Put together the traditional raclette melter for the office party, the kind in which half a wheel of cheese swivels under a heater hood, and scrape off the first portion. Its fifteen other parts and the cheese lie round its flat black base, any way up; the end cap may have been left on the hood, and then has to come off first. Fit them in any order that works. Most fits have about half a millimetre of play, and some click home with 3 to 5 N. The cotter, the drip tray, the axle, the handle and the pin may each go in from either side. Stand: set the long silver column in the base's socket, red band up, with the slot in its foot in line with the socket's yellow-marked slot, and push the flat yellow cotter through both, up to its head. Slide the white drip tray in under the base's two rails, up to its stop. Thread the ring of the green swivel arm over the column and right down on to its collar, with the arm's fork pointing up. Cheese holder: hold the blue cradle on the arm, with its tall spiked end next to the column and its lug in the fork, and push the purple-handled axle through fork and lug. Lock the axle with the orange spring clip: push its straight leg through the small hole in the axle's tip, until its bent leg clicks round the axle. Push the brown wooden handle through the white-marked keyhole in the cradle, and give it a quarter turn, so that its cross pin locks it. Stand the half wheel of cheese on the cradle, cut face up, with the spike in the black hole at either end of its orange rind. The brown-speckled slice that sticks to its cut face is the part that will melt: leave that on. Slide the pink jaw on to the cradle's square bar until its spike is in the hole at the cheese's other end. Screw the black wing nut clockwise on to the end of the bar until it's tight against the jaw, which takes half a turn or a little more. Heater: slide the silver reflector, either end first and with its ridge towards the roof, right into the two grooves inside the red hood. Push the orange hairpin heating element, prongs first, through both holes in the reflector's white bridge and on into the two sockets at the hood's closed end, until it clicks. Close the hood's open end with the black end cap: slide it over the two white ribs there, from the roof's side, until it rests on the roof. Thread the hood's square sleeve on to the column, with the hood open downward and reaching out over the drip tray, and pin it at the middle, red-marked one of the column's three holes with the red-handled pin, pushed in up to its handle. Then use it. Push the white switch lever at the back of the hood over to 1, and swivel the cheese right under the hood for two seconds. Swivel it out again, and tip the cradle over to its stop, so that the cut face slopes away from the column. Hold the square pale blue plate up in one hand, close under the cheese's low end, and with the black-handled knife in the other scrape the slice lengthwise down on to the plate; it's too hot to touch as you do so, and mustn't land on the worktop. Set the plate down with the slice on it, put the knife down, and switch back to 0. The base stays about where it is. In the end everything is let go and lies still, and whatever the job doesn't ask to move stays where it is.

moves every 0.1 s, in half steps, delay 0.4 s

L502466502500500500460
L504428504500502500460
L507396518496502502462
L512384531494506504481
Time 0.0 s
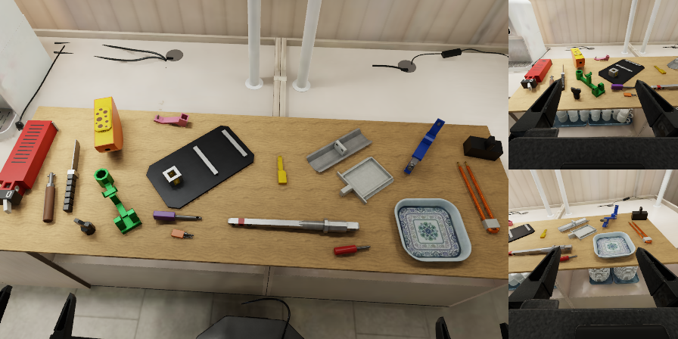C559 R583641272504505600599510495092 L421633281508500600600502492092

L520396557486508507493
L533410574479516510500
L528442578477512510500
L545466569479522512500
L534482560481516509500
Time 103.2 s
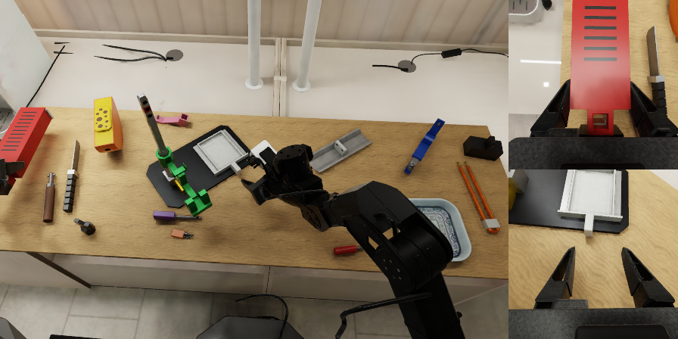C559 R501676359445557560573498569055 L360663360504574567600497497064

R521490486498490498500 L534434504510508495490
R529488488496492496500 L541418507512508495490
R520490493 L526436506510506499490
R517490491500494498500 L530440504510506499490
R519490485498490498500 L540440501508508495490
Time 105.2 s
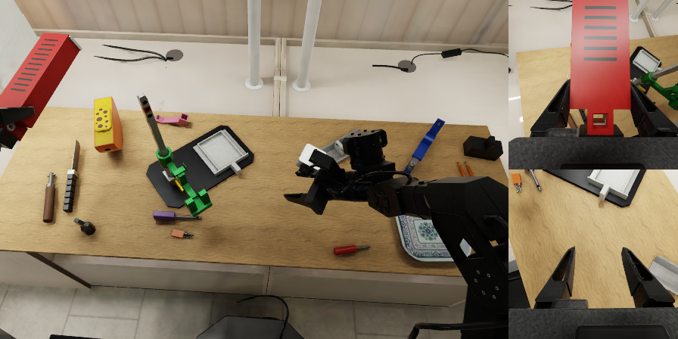C559 R521663342430562535542496591055 L395618358535558573594482470064

R510476473506488502500 L541466483504510496490
R509476479508490501500 L545466481504512494490
R504468474516486501500 L556464474503516492490
R504460468518484501500 L568458467505520492490
R502472478510490501500 L546466477506514496490
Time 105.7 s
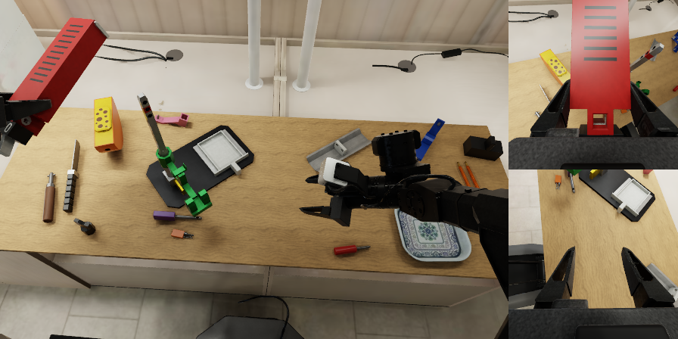C559 R527651330422556526522485596055 L413606352550553569586476455064

R501478482510492501500 L544470477506512496490
R498476476516486499500 L558472470503516492490
R496472470518484499500 L569468461503522492490
R495476480512490501500 L548474471504516494490
R495478482512490501500 L546484473500516494490
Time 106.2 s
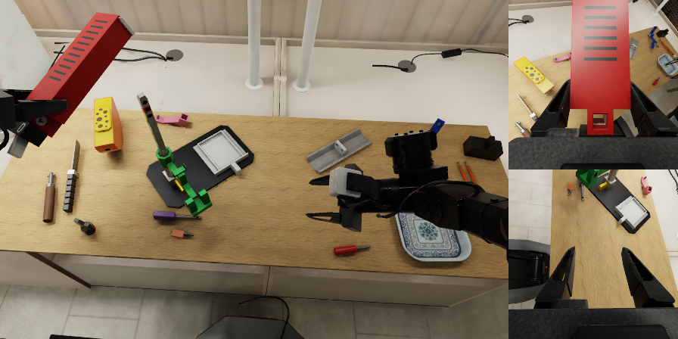C559 R527644325419553524511473596055 L424601347561549563579471446064

R492478476518488499500 L560488466498520494490
R490474473520486499500 L573488459497524492490
R491480483514490499500 L548486471502516494490
R489482487514490499500 L544502475498516494490
R485482483520488497500 L554514472496522494490
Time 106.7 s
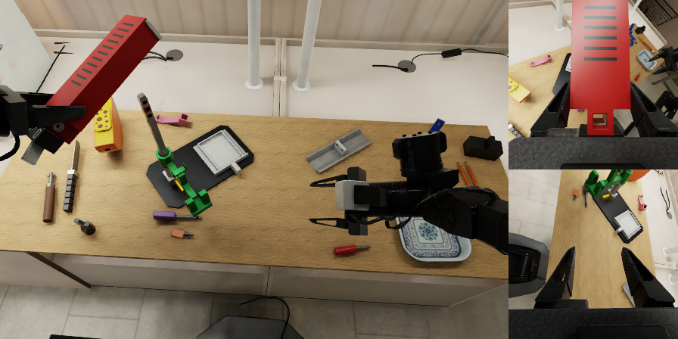C559 R527639320417550523501460592055 L437598339572546551568465436064

R483476481522488496500 L568518467494526494490
R483476483522488496500 L564530469492524497490
R481480485522488496500 L558540474492524499490
R477480488524488496500 L556546476490524499490
R483486491516492499500 L537528483494514498490
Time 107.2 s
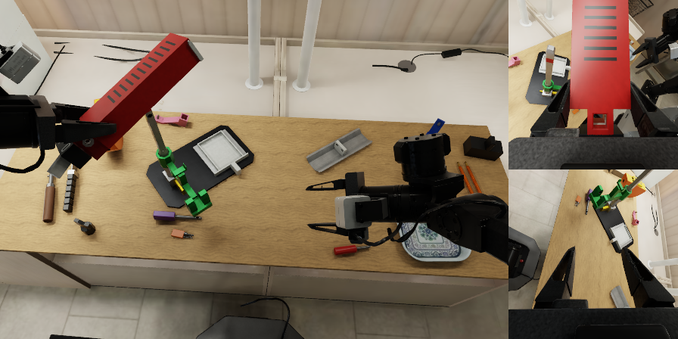C559 R524634316416549522492448585055 L449599333581544538556460427064

R481486493516492499500 L531532486494512500490
R475486494520490497500 L533544486494514500490
R469480492524488496500 L541560483490518503490
R478484496516492499500 L529542486492512501490
R468488500518494499500 L523540488494510502490
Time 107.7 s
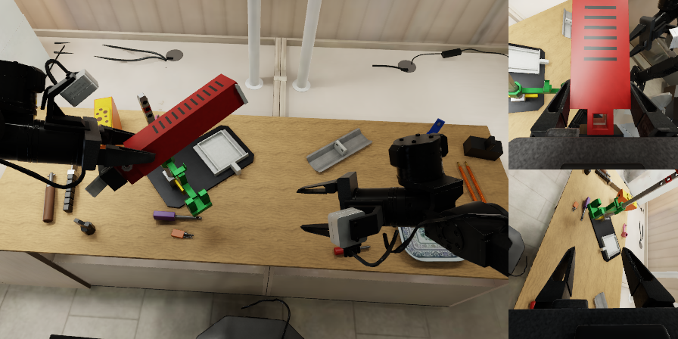C559 R520630314415547523484435574055 L461609328586546521543454423064

R452490505524492496500 L525546486496510504490
R446492502524488496500 L527556484494512504490
R438500508518490497500 L523554484492510505490
R435506515514494499500 L517544489494508502490
R437508512512494499500 L513530489498506502490
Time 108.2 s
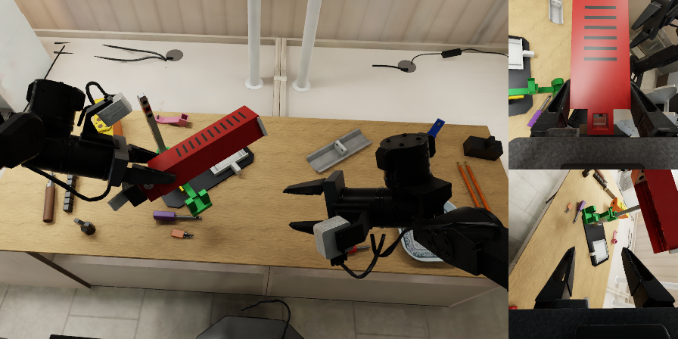C559 R512627313415546525476423559055 L469622325586550509537450421064

R451506509508496499500 L509522491498504502490
R460506507 L508516493
R468508506 L508514495500504500490
R474510506502498500500 L506512494
R478508506 L506510494
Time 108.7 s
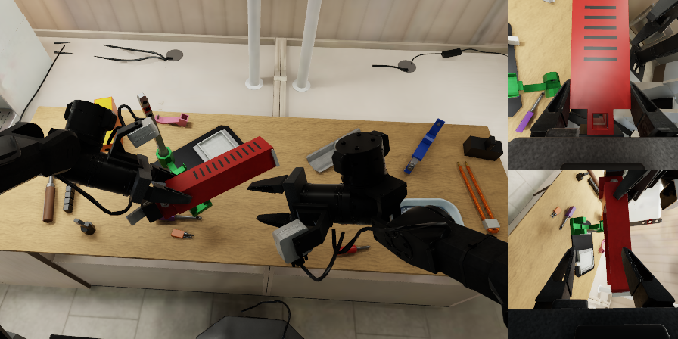C559 R500628315414544526472417548055 L472633323585553501534447422064

R480506505 L504506496500502500490
R482504503 L504504496
R482506503 L504504498
R482506503502500500500 L504504496500502500490
R484504503 L504504496
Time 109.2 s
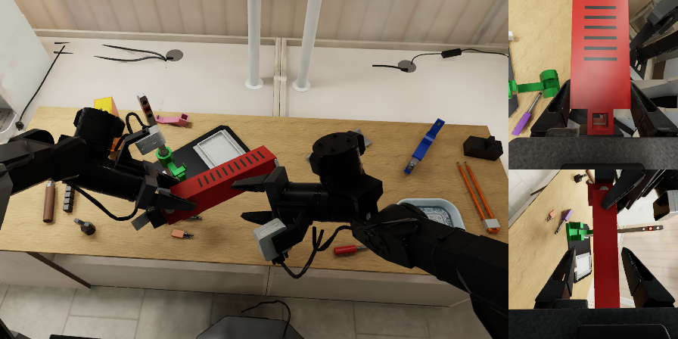C559 R494630317414544526472416546055 L473637322584554499533447422064

R490502501 L504500498
R496500500 L502496498
L502496500
L502494500
L502494500
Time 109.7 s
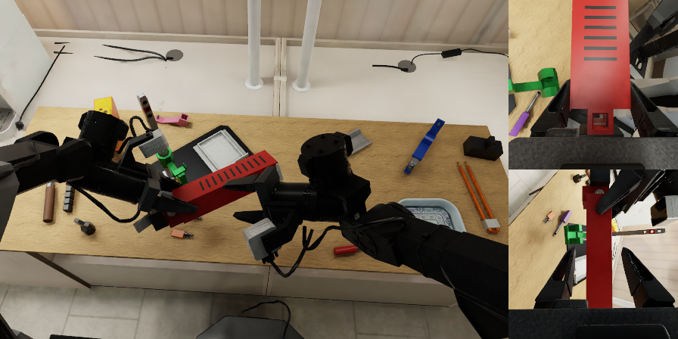C559 R491631318414544526471416546055 L474639321583555497533446423064

L502496498
L502496498
hold
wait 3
R484508507
R473512510
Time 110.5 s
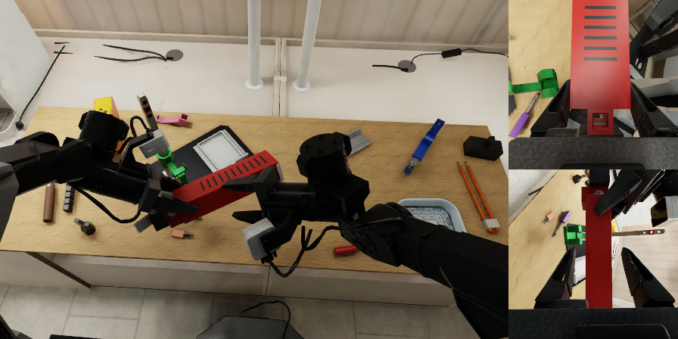C559 R490631318414543526471416546055 L474638321584555498533447422064

R471516510
R484508505
R486504505
R486504505
R484506503
R486508503
R486506505
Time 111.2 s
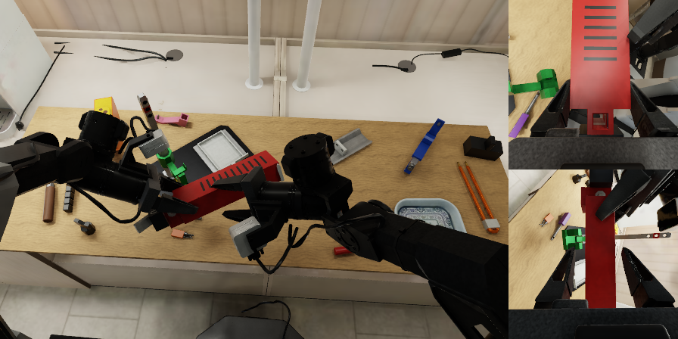C559 R485633320414543526471416546055 L474638321584555498533447422064

R486506505
R490504503
R494500502
hold
hold
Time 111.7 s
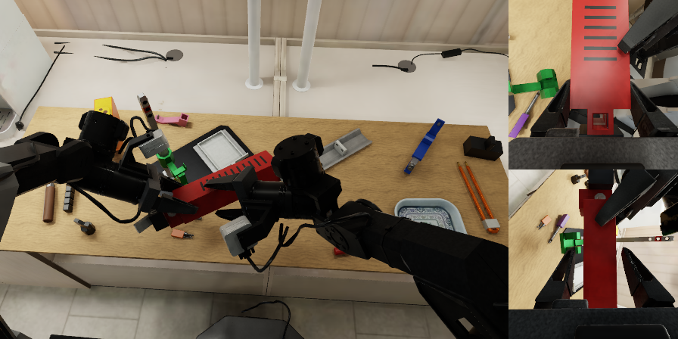C559 R482635321414544526471416546055 L474638321584555498533447422064

hold
hold
R500500500500498502472
R500500500500498502472
R502502500500500500484
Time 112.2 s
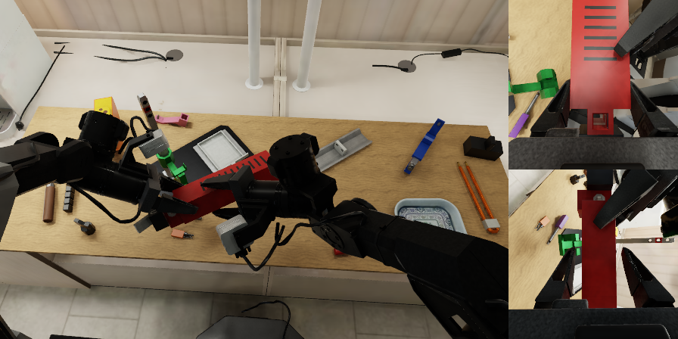C559 R481635321414543526472416545055 L474638321584555498533447422064

R500500500500500500490
R500500500500500500490
R502500500500500500490
hold
hold
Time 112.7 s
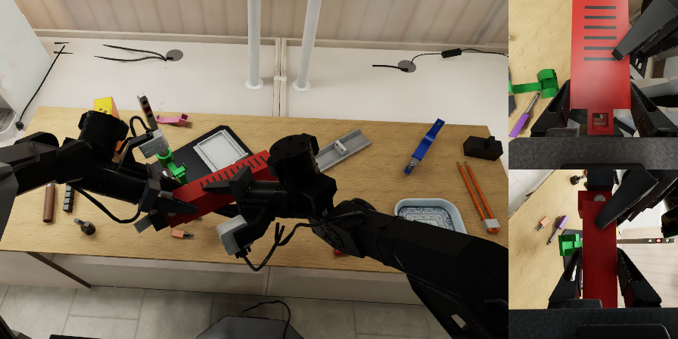C559 R481635321414543526472416545037 L474638321584555498533447422064

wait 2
L500500500500502500514
L500500500500502500512
L498502502500500502507
R498494500 L496506500
R498490500 L498504500
R498490502
R500490502
R500492500
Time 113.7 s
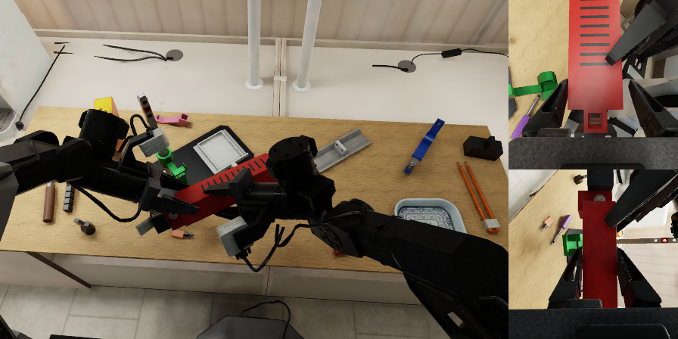C559 R481637321414545525470417547037 L474637321584554498531447421075

R498494500 L472484502
L444468504500498500500
L435456511
L441452514502496498500
L453432513510496495500
